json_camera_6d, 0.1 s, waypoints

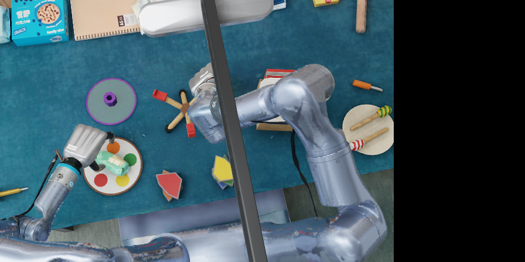R 51 -70 1134, 29 57 77, -37 -68 64, 30, tips -10 101 119, -23 124 146, -30 85 92, -45 83 82, -60 78 70. L -243 61 1170, 35 30 89, 32 -93 19, 60, tips -1 85 127, 14 134 146, 19 66 66, 34 65 59, 50 71 53. Camera 1221, 0 -29 -96
{"right": {"position": [0.051, -0.070, 1.134], "rotation": [-0.885, 0.466, -0.018, -0.369, -0.676, 0.638], "gripper": 0.030, "thumb": [-0.010, 0.101, 0.119], "index": [-0.023, 0.124, 0.146], "middle": [-0.030, 0.085, 0.092], "ring": [-0.045, 0.083, 0.082], "little": [-0.060, 0.078, 0.070]}, "left": {"position": [-0.243, 0.061, 1.170], "rotation": [-0.881, -0.219, 0.420, 0.320, -0.929, 0.187], "gripper": 0.060, "thumb": [-0.001, 0.085, 0.127], "index": [0.014, 0.134, 0.146], "middle": [0.019, 0.066, 0.066], "ring": [0.034, 0.065, 0.059], "little": [0.050, 0.071, 0.053]}}

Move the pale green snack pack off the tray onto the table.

{"right": {"position": [0.051, -0.071, 1.133], "rotation": [-0.886, 0.463, -0.018, -0.367, -0.677, 0.638], "gripper": 0.037, "thumb": [-0.010, 0.102, 0.119], "index": [-0.023, 0.123, 0.146], "middle": [-0.030, 0.085, 0.092], "ring": [-0.045, 0.083, 0.082], "little": [-0.060, 0.078, 0.070]}, "left": {"position": [-0.240, 0.075, 1.182], "rotation": [-0.887, -0.412, 0.208, 0.454, -0.860, 0.232], "gripper": 0.067, "thumb": [-0.001, 0.085, 0.126], "index": [0.015, 0.133, 0.146], "middle": [0.019, 0.066, 0.066], "ring": [0.034, 0.065, 0.059], "little": [0.050, 0.071, 0.053]}}
